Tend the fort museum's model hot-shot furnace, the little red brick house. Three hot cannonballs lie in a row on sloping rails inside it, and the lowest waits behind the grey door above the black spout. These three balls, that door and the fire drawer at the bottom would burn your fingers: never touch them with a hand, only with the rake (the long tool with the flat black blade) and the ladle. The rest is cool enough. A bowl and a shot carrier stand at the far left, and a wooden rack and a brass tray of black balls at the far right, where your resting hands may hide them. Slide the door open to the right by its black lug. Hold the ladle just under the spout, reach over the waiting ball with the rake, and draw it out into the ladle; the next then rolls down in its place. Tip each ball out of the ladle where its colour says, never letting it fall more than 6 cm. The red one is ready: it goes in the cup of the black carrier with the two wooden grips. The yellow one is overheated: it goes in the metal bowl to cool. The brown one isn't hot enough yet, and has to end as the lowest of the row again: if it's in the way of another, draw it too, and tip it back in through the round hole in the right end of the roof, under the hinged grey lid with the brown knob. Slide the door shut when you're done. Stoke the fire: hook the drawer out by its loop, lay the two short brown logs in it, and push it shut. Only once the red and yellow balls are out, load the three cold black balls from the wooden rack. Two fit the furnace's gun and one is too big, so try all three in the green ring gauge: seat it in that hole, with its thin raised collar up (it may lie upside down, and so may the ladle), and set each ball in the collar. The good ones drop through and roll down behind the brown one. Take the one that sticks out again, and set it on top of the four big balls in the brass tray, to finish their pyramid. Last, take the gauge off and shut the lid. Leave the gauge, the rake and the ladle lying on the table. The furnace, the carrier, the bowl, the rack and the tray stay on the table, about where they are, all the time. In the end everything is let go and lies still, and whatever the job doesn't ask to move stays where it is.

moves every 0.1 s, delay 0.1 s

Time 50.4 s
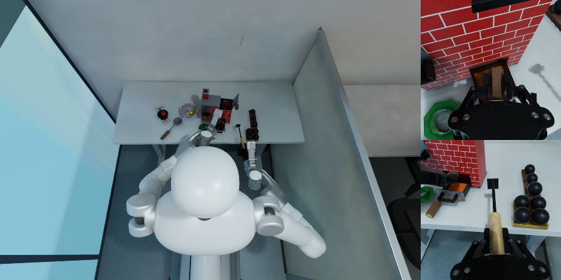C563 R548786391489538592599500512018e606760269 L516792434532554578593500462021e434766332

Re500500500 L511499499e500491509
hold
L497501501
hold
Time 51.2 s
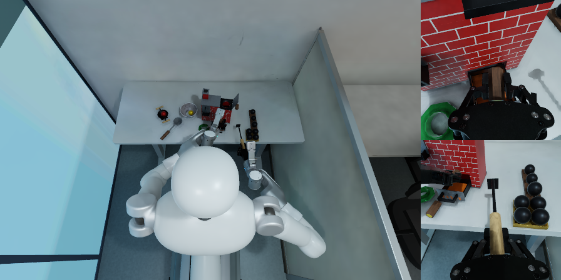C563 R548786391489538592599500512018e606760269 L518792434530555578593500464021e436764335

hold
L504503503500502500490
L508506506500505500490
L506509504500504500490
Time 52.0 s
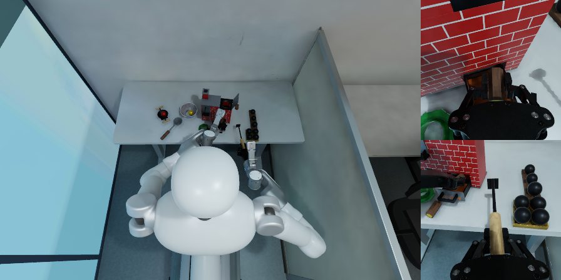C563 R548786391489538592599500512018e606760269 L520796436533554577592500461026e436763336

L502500499
L502500499
L502500499
hold
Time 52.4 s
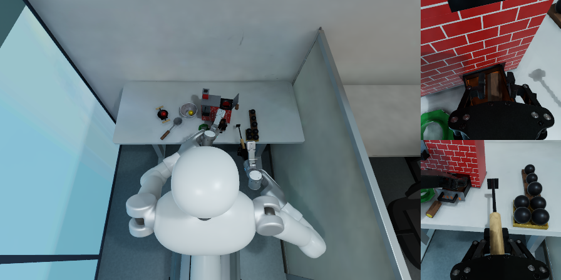C563 R548786391489538592599500512018e606760269 L520796436533554577592500461030e436763336

hold
hold
hold
L492492484500500500516
L485483468500500500516
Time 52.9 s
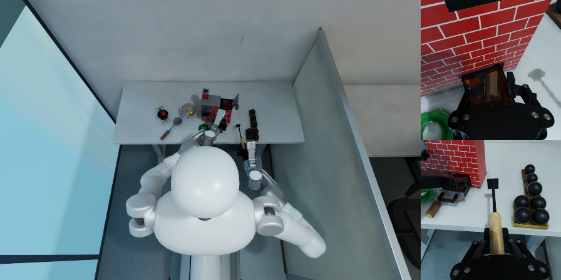C563 R548786391489538592599500512018e606760269 L520794434533555577592500461035e433765334

L476490460500501499511
L471500459
L470507464
L476505469
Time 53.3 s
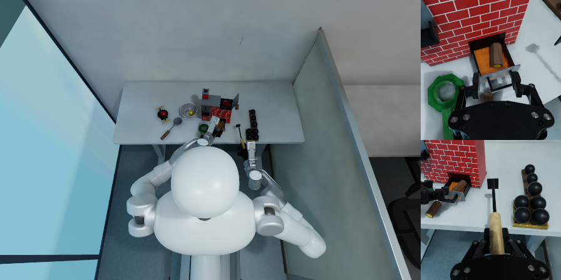C563 R548786391489538592599500512018e606760269 L511792420534554577592500460045e424769327

L487503482
L495502494
hold
hold
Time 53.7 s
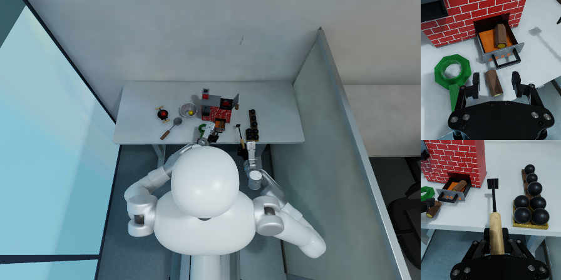C563 R548786391489538592599500512018e606760269 L506793414534555577592500460045e418771321

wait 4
L501513502
L502526505
L501532505
L502527505
L502515503500499501464
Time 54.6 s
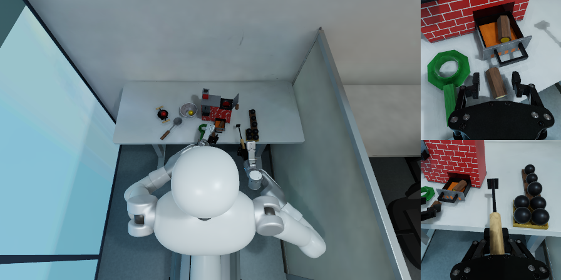C563 R548786391489538592599500512018e606760269 L506802416534554577592499460045e418771321

L501506500500499501464
L502501499500500500474
L501501499499500500487
L501501500500500500487
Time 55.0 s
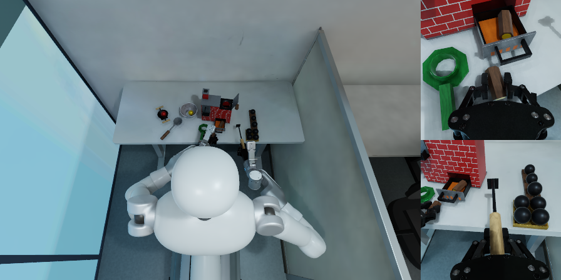C563 R548786391489538592599500512018e606760269 L507804417533554577592500461023e419771321

L501501500500500500487
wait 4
L496498494
L492495489
L493479492
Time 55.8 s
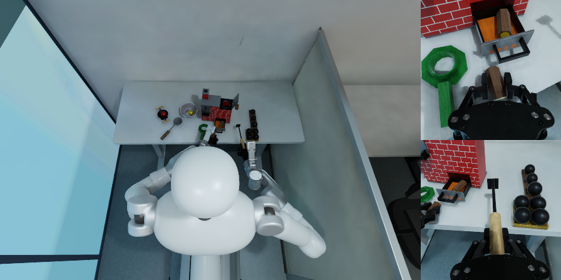C563 R548786391489538592599500512018e606760269 L506804415533554577592500461023e418771321

L497463498
L509463517501505499490
L519473532501509499490
L516484543502508501490
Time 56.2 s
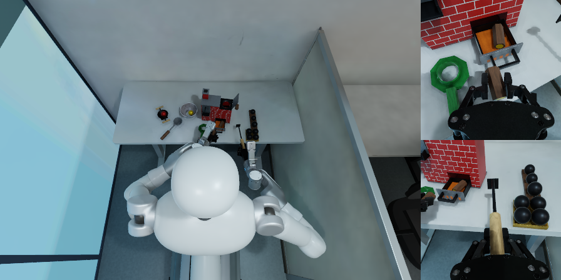C563 R548786391489538592599500512018e606760269 L508794417537555574590499456022e418769324

L515490545502507501490
L508496538501503500490
L504497531
L502499516
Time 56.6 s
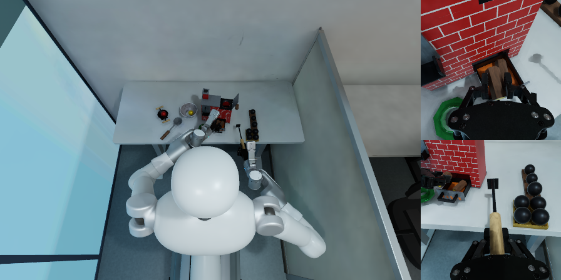C563 R548786391489538592599500512018e606760269 L513791432543555572586499449022e423762334

L501497506
L500498501
L500498501
hold
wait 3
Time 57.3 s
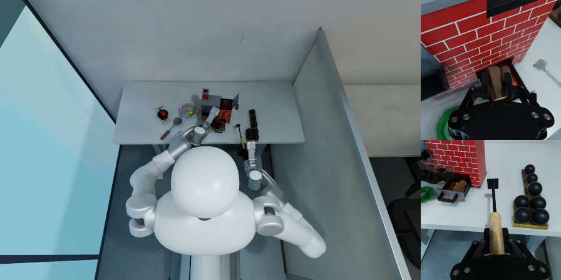C563 R548786391489538592599500512018e606760269 L513791435543554572586499449022e425760336

L500509501500501500490
L501517503500502501490
L499515502500501501514
L500505501500500500512
L500501500500500500509
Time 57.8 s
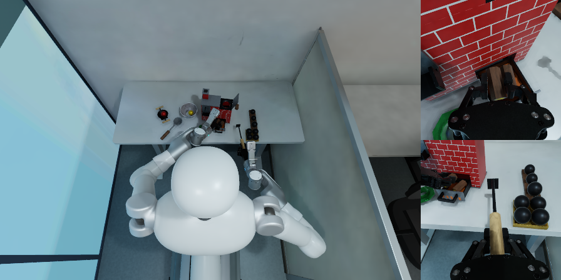C563 R548786391489538592599500512018e606760269 L514795436544554572585500448028e425760336

hold
hold
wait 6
L493491481
L486482463
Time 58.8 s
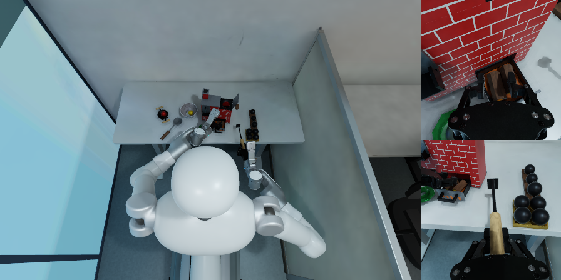C563 R548786391489538592599500512018e606760268 L513795435544554572585500448032e423761335

R485504485 L473485454502496499506
R471508470498500499490 L462492452505492498506
R456512468496499501490 L458502458509485496500
R453511475497500501490 L457506468512480495500
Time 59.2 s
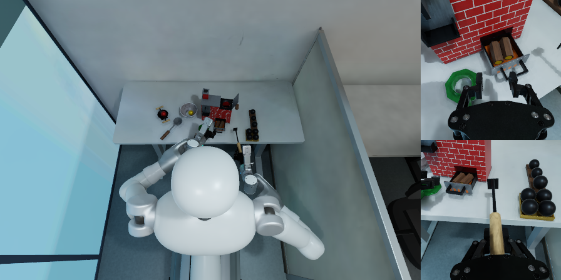C563 R542788384490539591599498511018e603763267 L501789418538549579590502456037e412767323

R451510487498502501490 L466510473510482495500
R451511495498502501490 L472509477508485496500
R457508499499502501490 L486505487504492498500
R464507499 L497504494e502505491
